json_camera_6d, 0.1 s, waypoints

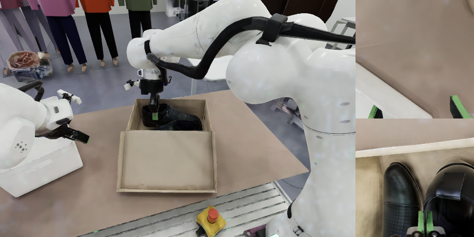R -99 -8 813, -2 93 38, 6 -38 92, 4. L -375 74 685, 5 37 93, 96 23 -15, 83. Camera 617, 1 -75 -66
{"right": {"position": [-0.099, -0.008, 0.813], "rotation": [-0.998, -0.044, 0.043, 0.057, -0.376, 0.925], "gripper": 0.004}, "left": {"position": [-0.375, 0.074, 0.685], "rotation": [0.271, -0.900, 0.342, 0.961, 0.233, -0.148], "gripper": 0.083}}

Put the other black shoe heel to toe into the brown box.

{"right": {"position": [-0.100, -0.004, 0.818], "rotation": [-0.998, -0.046, 0.038, 0.053, -0.374, 0.926], "gripper": 0.000}, "left": {"position": [-0.375, 0.074, 0.685], "rotation": [0.271, -0.900, 0.342, 0.961, 0.233, -0.148], "gripper": 0.083}}
